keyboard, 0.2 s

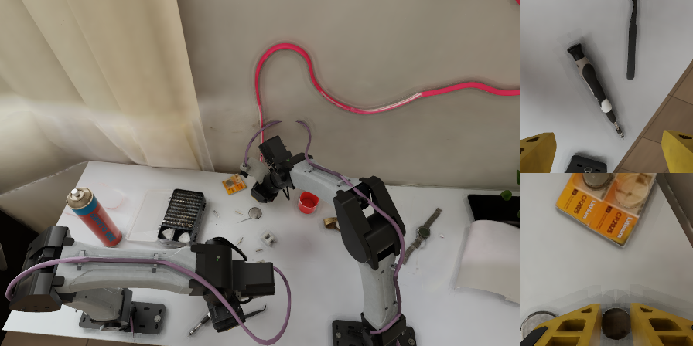R 16 849 469, -40 89 20, 52 4 86, 18. L -62 756 138, 0 100 -1, 35 -1 -94, 70. Camera 878, 2 85 53, 100 -2 0

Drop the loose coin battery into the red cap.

R> d23 r8 s8 k2 l3 x5
